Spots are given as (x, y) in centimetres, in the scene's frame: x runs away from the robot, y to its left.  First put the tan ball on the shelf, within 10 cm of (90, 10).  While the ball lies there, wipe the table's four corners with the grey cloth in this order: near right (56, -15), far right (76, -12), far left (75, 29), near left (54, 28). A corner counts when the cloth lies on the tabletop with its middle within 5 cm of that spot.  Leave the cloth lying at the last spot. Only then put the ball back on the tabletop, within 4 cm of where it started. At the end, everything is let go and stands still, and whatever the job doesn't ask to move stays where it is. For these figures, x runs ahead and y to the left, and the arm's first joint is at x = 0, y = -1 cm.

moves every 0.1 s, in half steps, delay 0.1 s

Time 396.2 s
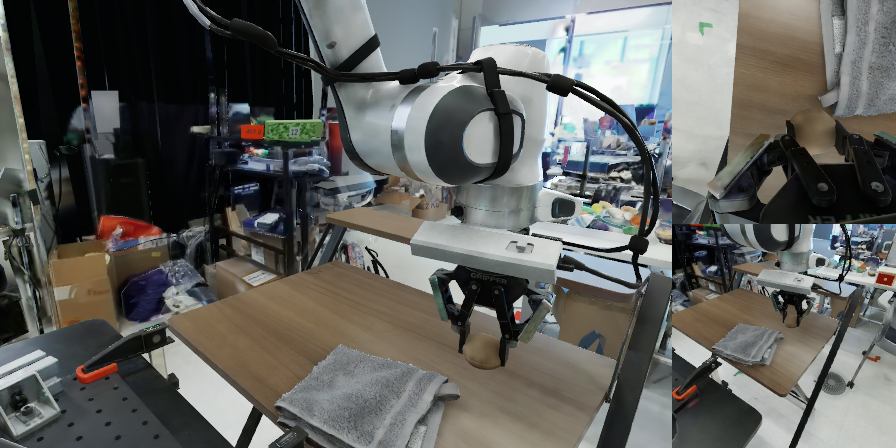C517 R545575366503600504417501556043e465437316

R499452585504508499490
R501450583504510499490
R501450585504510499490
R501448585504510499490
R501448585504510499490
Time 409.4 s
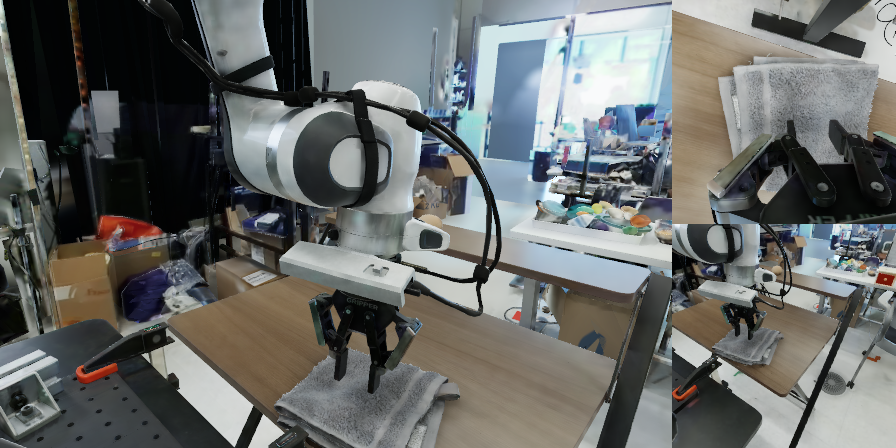C517 R505586361491599494412495547042e455430320

R520542513
R525532508
R532528503
R548526489501506496500
R564528477501512496500
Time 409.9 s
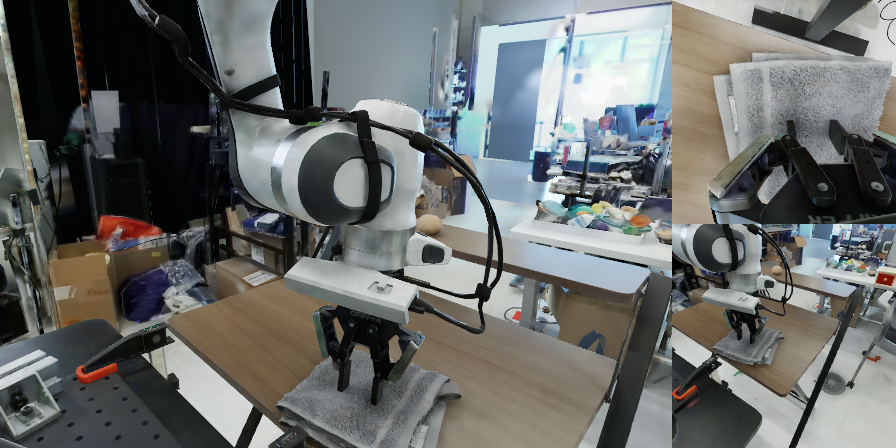C517 R507590362491599494412495547042e458433321

R578526465501520494500
R588526457501528494500
R590526453499530494500
R590526453499532494500
R581524462499530494500
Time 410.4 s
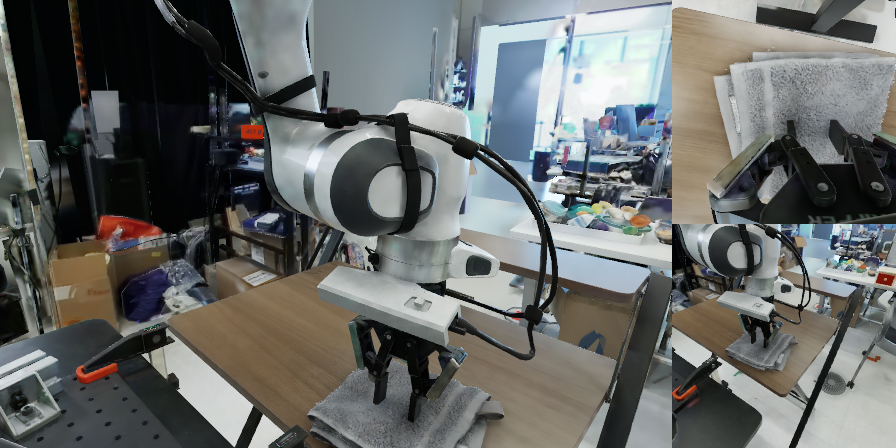C517 R520590354493600497420496559042e462435317

R570524468497528495500
R554524478497522495500
R541524486496516497500
R531524499496510497500
R527524508496506499500
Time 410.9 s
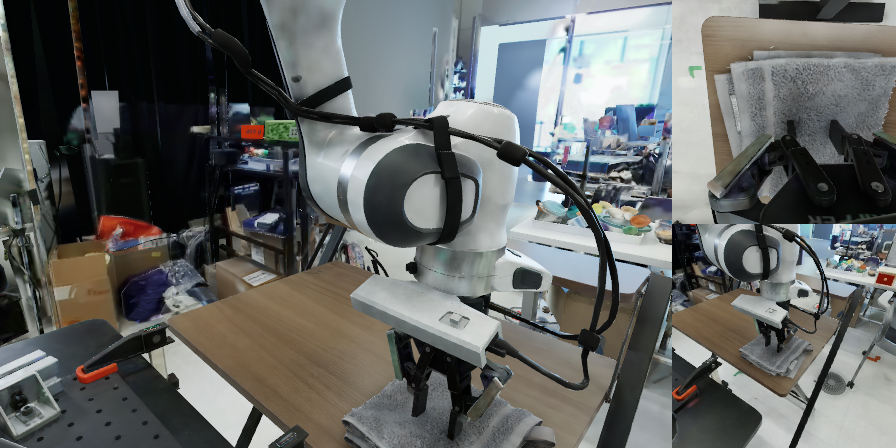C517 R528590350495600499427497568042e465437315

R537524526496506497500
R548524542496506497500
R559524562499506494500
R567526575499506494500
R565526579499504494500
